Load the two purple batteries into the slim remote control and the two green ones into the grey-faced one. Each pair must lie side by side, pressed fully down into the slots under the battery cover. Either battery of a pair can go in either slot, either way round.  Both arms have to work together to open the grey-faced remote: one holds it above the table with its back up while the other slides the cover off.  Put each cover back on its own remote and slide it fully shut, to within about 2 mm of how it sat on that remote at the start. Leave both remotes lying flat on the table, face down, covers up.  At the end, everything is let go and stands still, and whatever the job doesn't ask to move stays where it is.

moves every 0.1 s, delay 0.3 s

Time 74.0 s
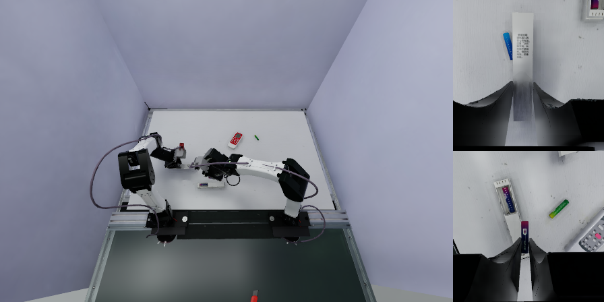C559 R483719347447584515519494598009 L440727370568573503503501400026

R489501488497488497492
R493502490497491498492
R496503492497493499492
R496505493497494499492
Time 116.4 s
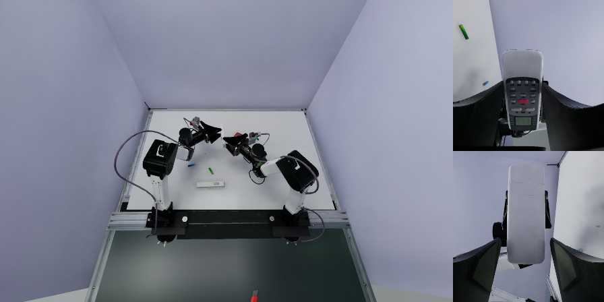C559 R499693389431497572504600509066 L497693406584494554499400490050

hold
hold
R500500500500500501460
R500500500500500501460
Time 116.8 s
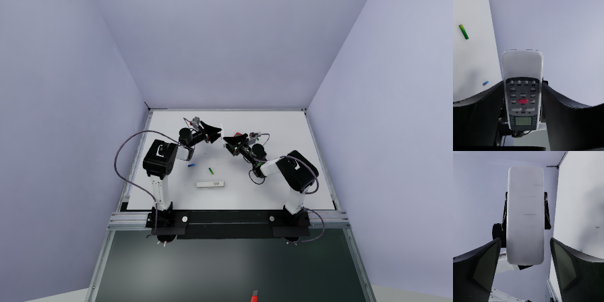C559 R499693389432497573504600509066 L497693406584494554499400490050

R500499500500500501460
R500498500500500501460
R500499500500500501460
R500499500500500501460
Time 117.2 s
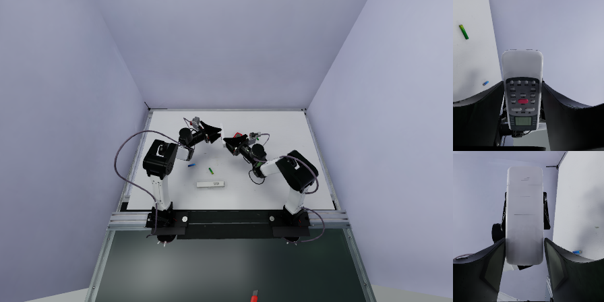C559 R499694389432497573504600509049 L497693407584494554499400490050

L500500500501500500516
L500500500501500500516
L500500500500500500516
R500497499
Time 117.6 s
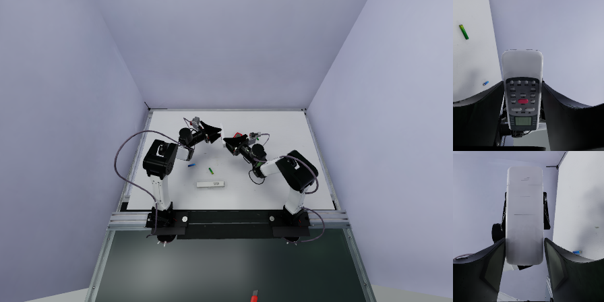C559 R499694389432497573504600509049 L497693407584494555499400490050

R500496499
R500496499
R501496499
R501496500 L494500499
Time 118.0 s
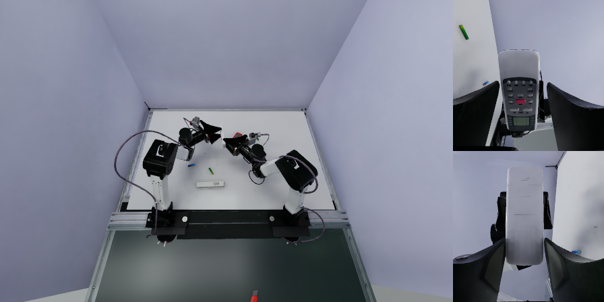C559 R499695389432497573504600508049 L497693407584494555499401490065

R501496500 L488500499
R501496500 L480500497
R501496500 L473501495
R501496500 L476503487506503504500
R501497500 L482505480511505508500
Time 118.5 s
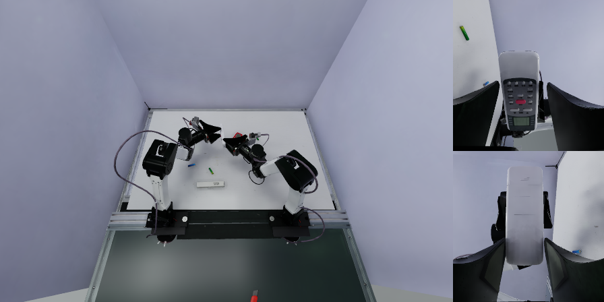C559 R499695389432497573504600508049 L495693407583493555499401490065

R501504505503499492490 L496506474517508512500
R501511510505499484490 L505506472521509515500
R500518513506497477490 L510508473522509516500
R499522514507496473490 L511511474522508517500
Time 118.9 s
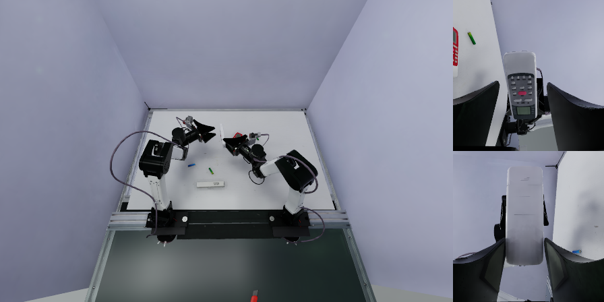C559 R499695389432497573504600508049 L487693407583493555502401484065

R501526512507494471490 L513515474521508517500
R501529509506493469490 L515519474520508518500
R503530507506491469490 L515520475519507518500
R505530506506490469490 L515521476519507518500
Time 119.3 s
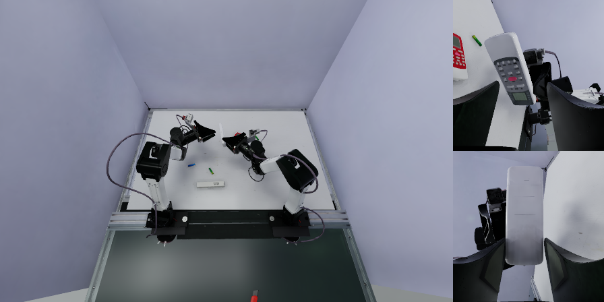C559 R499698393431504572520597514049 L488691403587492549514409460065

R507529505506489469490 L515521476519507518500
R508529504506488470490 L515522476519507518500
R510528502506486470490 L515524476518507518500
R511528500505485471490 L514525476518507518500
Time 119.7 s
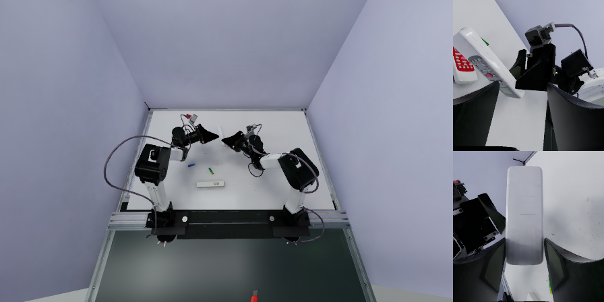C559 R499705396430518569544587522049 L492692398591495542524424440065

R513528498505483471490 L514526476518506518500
R514528497504482472490 L514527476518506518500
R515528495504481473490 L514528477518506518500
R517528494503480473490 L513529478518505519500
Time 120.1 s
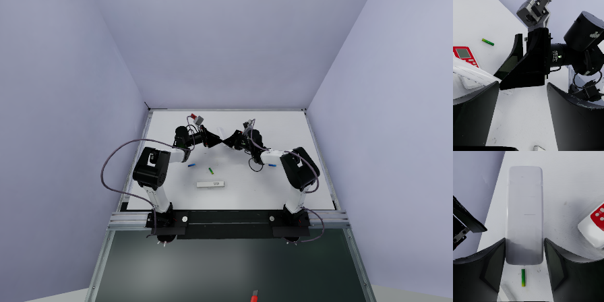C559 R502710399429531564561572533049 L497693394593500537530444423065

R518529491503478474490 L512531479518505519500
R518529490502477475490 L512532479518504519500
R519529488501476476490 L512535479518504519500
R520529486500475477490 L511538479518504519500
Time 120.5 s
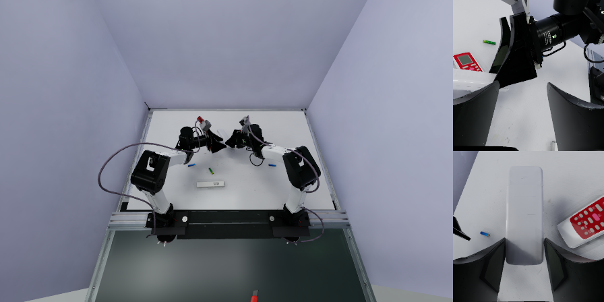C559 R506713400429542557570553548049 L502694389595506531531468411065

R521528484500474479490 L507545483514503516500
R521525482500472480490 L503551486510502513500
R521522481499471482490 L499544490504501510500
R520520479499470484490 L499536492500501507500
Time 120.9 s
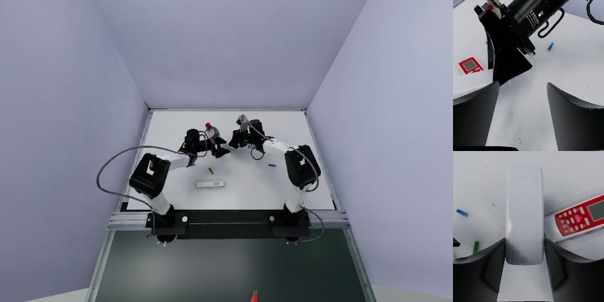C559 R511715401430553547569534564049 L507699385595513529530493405065

R520517477499469486490 L499526493498501505500
R520516474498469488490 L500522491497501504500
R519513473497468490490 L500522491496501503500
R518510472497467492490 L500522491495501503500
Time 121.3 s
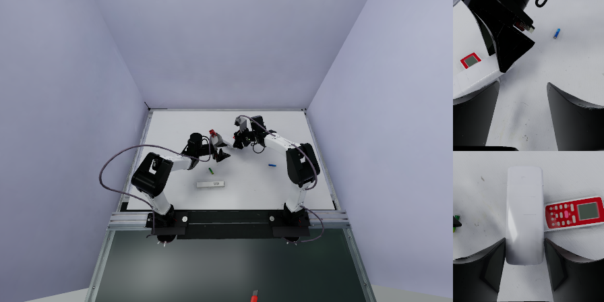C559 R517717400430562536557518580049 L507705384594517530530503405065

R518507471497467495490 L500520491495501503500
R517505468497467497490 L500515494496500502500
R515503466496467500490 L500507497
R513500465496467503490 L500503499
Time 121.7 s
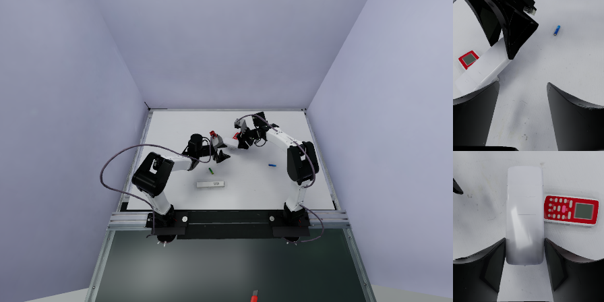C559 R522716399430568522536507593049 L507708383594519529529503404065

R511498465496467506490
R511497464496468508490
R509499464497469511490
R507501463497470514490
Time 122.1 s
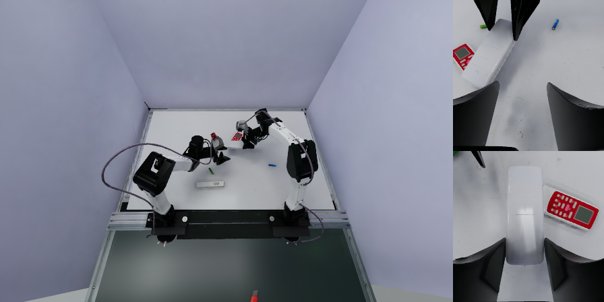C559 R527714397429570507509499600049 L507710382593521529529502404065

R502508466494478513490
R499511471492485511490
R496511475490491509490
R496511477489494507490
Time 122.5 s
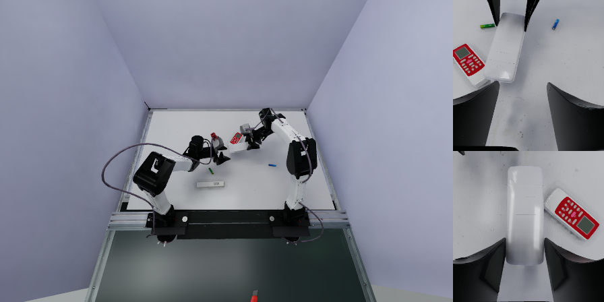C559 R531713394426567492482492598049 L507710382593521529529502404065

R497514477487497506490
R498516476486498506490
R498517476486498506490
R498515478487499506490
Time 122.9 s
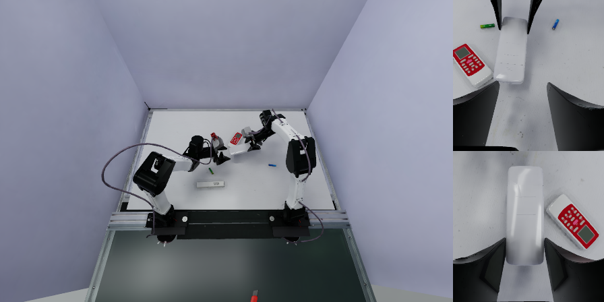C559 R531715394425565488473487595049 L507710382593521529529502404065

R498512480487499506490
R498509480487500506490
R498507481487500506490
R498507481487500505490
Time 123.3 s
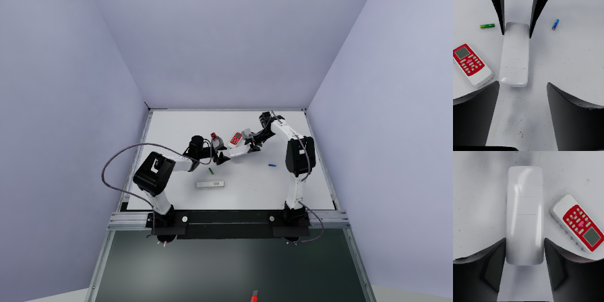C559 R531718393425565486471487595049 L507710382593521529529502404065

R498507480487500505490
R498506481487500504490
R499503483489500503490
R499499487493500502490
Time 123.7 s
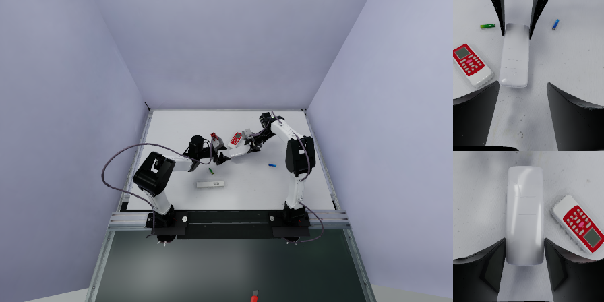C559 R531718392424564485471488595049 L507710382593521529529502404065

R499497492496500502490
R500497495
R500497499
R501498501
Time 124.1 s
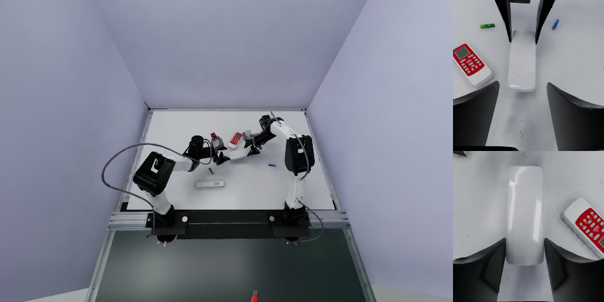C559 R531720389422560480472495596049 L507710382593521529529501404065

R501498502
R500498502
R500498502
R500498502
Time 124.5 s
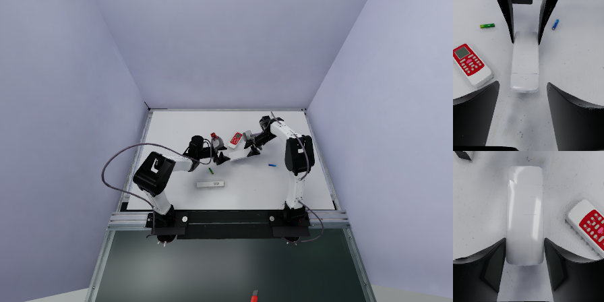C559 R531720388422558479472497596049 L507711382593521529529501404065

R500499502
R500499502
R500498502
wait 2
L502504500501500500500
L504508500
L506511501502500500500
L507512500
L505507501
L505504501504500500500
L505502502504500499500
L505502501504500499500
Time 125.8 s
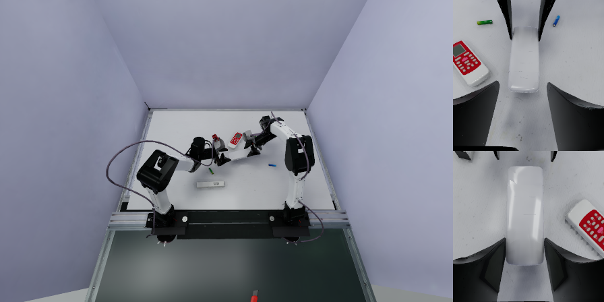C559 R531720388422558479472497596049 L509715382593521529529501404065

L504504501503500500500
L502503501
L501502501
L501503501
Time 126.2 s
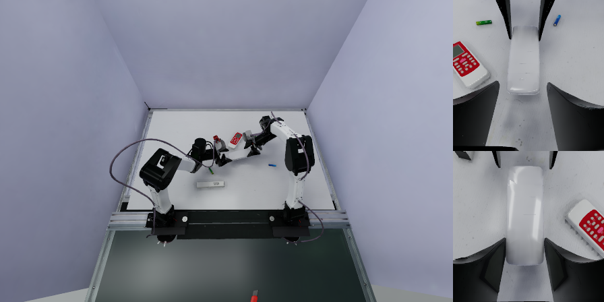C559 R531720388422558479472497596049 L510716383593521529529502404065

L501502500
L501502500
hold
hold
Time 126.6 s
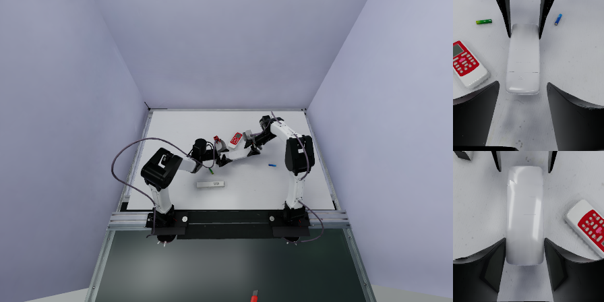C559 R531720388422559479472496596049 L510717383593520529529503404065

hold
hold
L500499499
L500499500
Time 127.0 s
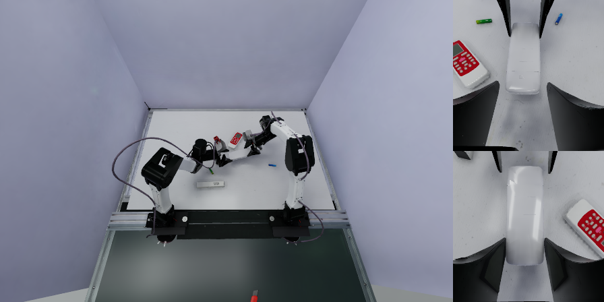C559 R531720388422559479472496596049 L510717383593520529530503405065

L500498500
L500497501502500501500
L500497501
L500497501
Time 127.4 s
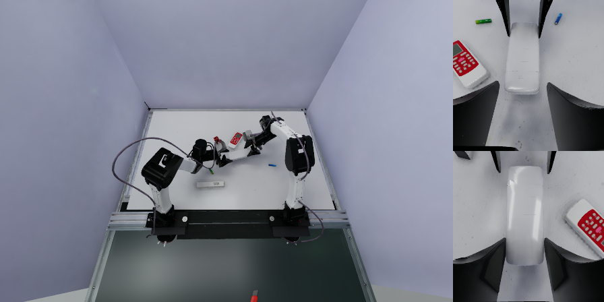C559 R531720388422559479472496596049 L510718383593520529529503404065

L500496500
L500496500
L500497500
L500496500
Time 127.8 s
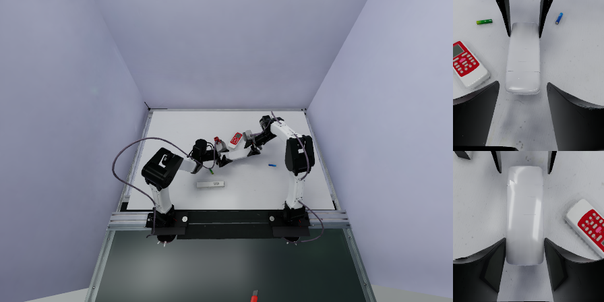C559 R531720388422559479472496596049 L511718383593520530529505405065

L500495501
L500494501
L501494501
L501494501
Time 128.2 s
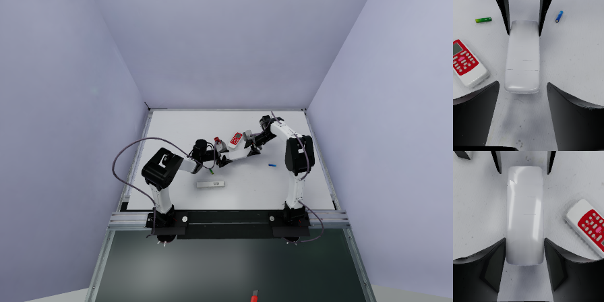C559 R531720388422559479472496596049 L510718383593521530529504404065

L501496501
L501498501
hold
hold
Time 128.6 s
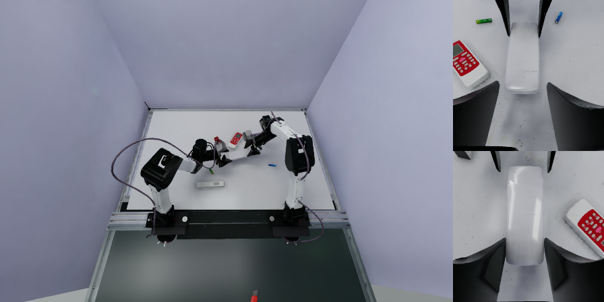C559 R531720388422559479472496596049 L510717383593521530529505405065

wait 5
L500499501
hold
L500499501501500500472
L500499501501500500472
L500499501501500500480
L501499501500500499490
L501499501500500499490
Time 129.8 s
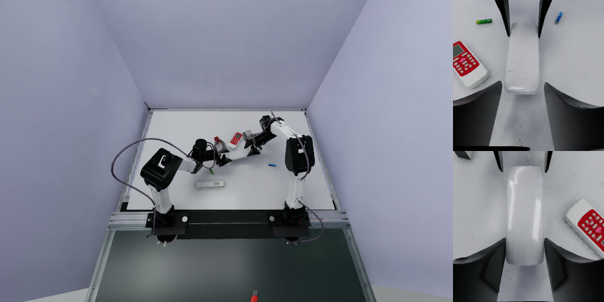C559 R531720388422559479472496596049 L510717383593521530529505405053

L501499501500500500490
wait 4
L496499501500500500505
L491499501
L488499499
L485499498
L484499495
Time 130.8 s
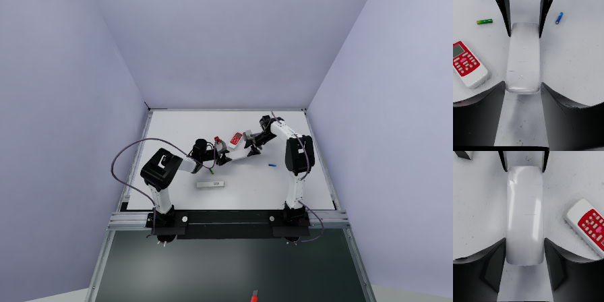C559 R531720388422559479472496596049 L510717383593521530530505405048

L481500494
R501503499 L479501493
R503504500 L478503493
R504505500 L480504493
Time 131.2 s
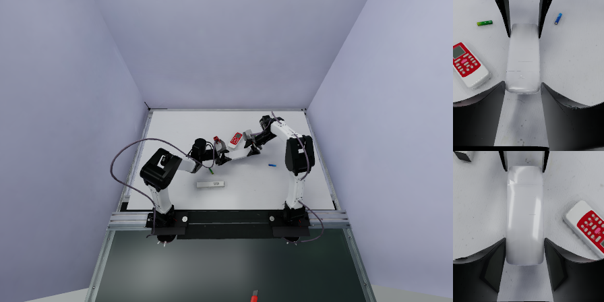C559 R530719388421558479472496596049 L510716383594520529528505404048

R502503500 L483506491
L485511487
L485512487497501502500
L487512489497500501500
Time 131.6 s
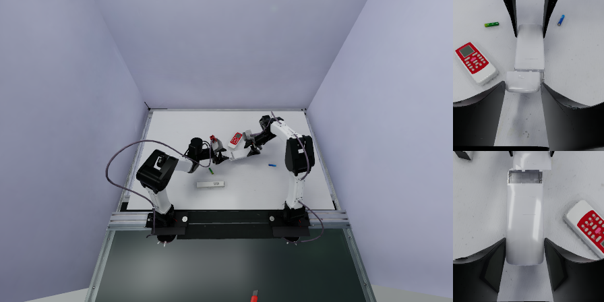C559 R531719388422559479471496596049 L506714384593519531530507405048

L489510490
L491510490
L491509491497501501500
L491510491497501501500
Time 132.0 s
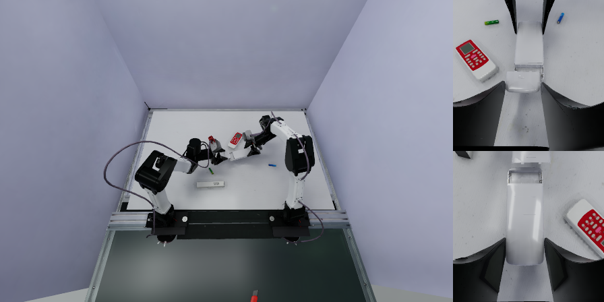C559 R531720388422560479471496596049 L504714383593519531530507405048

L491510491497501501500
L493508492
L497504495
L499500498
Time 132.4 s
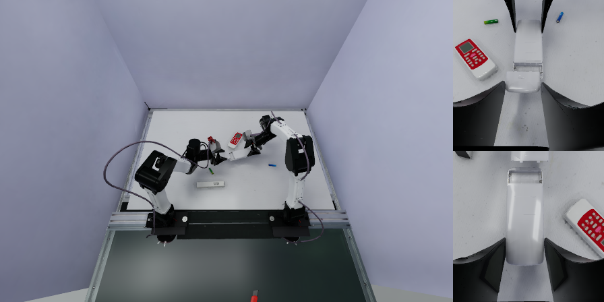C559 R531720388422560479471496596049 L503715382593519531530506405048

hold
hold
hold
hold
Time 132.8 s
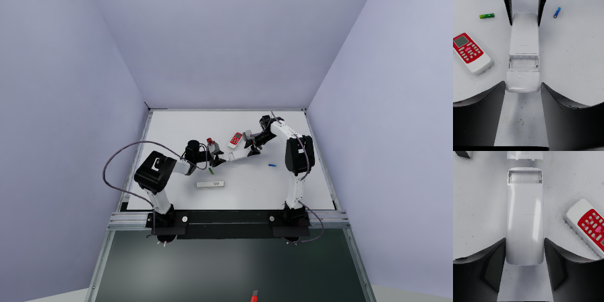C559 R531720388422560479471496596049 L502716380593520529529505404048

hold
R499511500499500500490
R500523501498500500490
R500531501497500499490
R500535502496501499490
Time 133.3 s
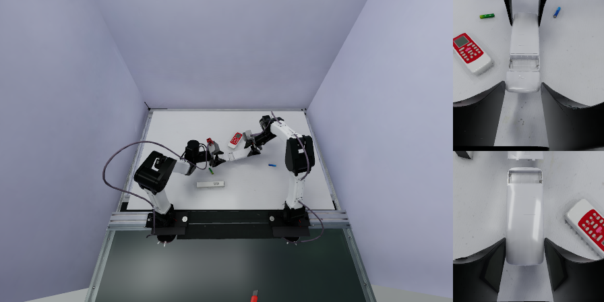C559 R531720388422559479471496596049 L502716380593520529529505404048

R500533502496501499490
R500528503
R499522503 L493503510
R500519503 L486506520
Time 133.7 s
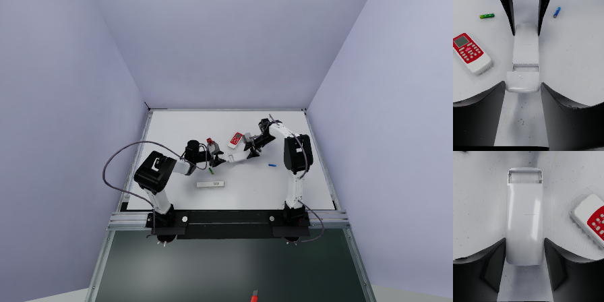C559 R531727387422559478472499596049 L502716380593520529529505404048

R500515501 L479510530
R500513501 L479514537
R500510500 L486513530
R500508500 L486514528499503501500
